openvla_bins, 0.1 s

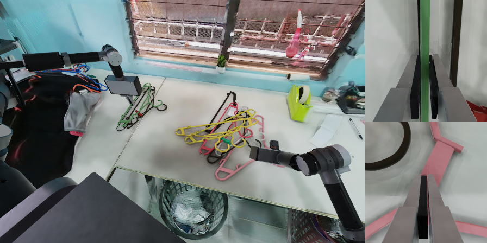R 330 130 695, 14 10 99, 98 16 -15, 0. L -268 -96 920, 9 63 77, 98 10 -20, 5. Base. Head 33 44. Camera 596, 1 -72 -69

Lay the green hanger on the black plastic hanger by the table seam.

128 128 128 128 128 128 0 128 130 130 128 128 128 0 128 128 128 128 128
